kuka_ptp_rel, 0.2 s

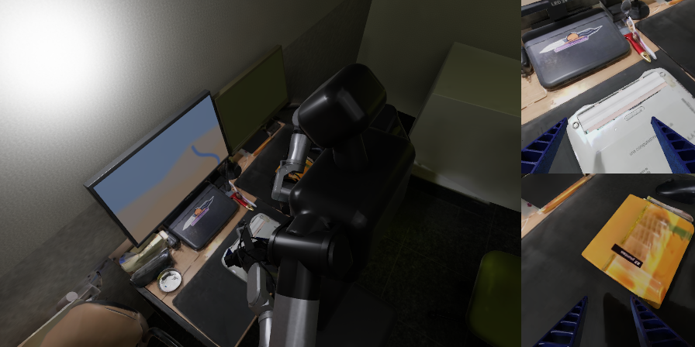R joints -72 -27 109 -104 -38 102 77, 305 -222 42, 44 -60 -66, -81 -59 0, 51. L joints 24 56 -35 -144 -14 38 50, 242 142 127, 68 -39 -62, -50 -87 0, 102. Camera -100 503 1153, 37 -50 -79, -81 -59 -1

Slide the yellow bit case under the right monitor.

R: PTP_REL {A1 0.34, A2 -2.36, A3 -2.39, A4 -4.28, A5 -0.31, A6 -0.22, A7 -0.63}
R: GRIP(51.5)
L: GRIP(103.4)
